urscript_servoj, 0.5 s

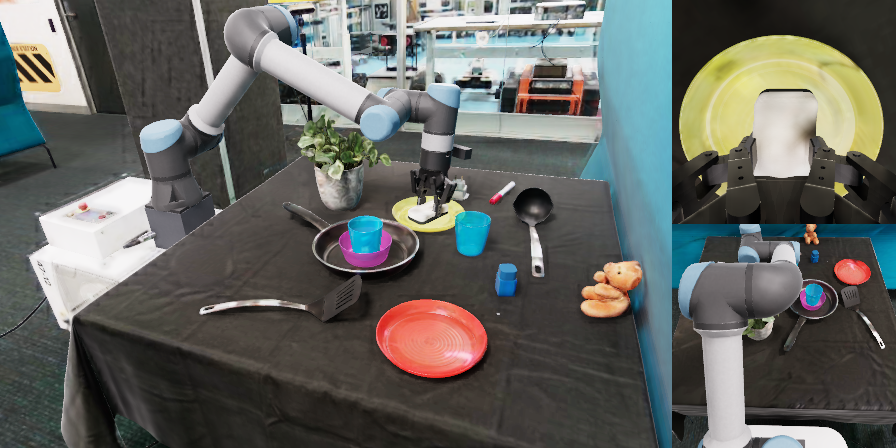R joints -179 -43 70 -113 -97 -60, 742 114 30, -6 -12 -99, 87 -49 1, 42. Camera 994 -908 552, -40 79 -47, 90 42 -7
servoj([-3.1274, -0.7536, 1.2180, -1.9681, -1.6917, -1.0433])
rq_move(129)

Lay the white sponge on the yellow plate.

servoj([-3.1289, -0.7512, 1.2195, -1.9688, -1.6838, -1.0453])
rq_move(39)
